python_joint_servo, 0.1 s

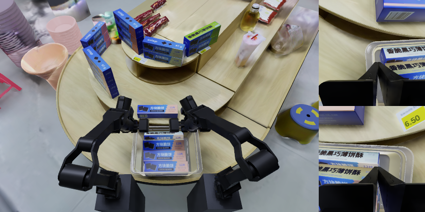R joints 26 85 47 -33 -1 24, 274 -95 190, 29 15 -94, 6 -99 -14, 0. L joints -11 80 42 -33 6 -9, 276 160 191, 31 -17 -94, -6 -99 15, 0. Camera -138 16 1009, 55 2 -83, 0 -100 -2
right.servo_j([0.453, 1.492, 0.823, -0.570, -0.011, 0.416])
right.gripper.move(0.000)
left.servo_j([-0.184, 1.399, 0.740, -0.573, 0.104, -0.165])
left.gripper.move(0.000)

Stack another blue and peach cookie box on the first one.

right.servo_j([0.488, 1.361, 0.617, -0.487, -0.001, 0.449])
left.servo_j([-0.312, 1.284, 0.564, -0.500, 0.058, -0.292])
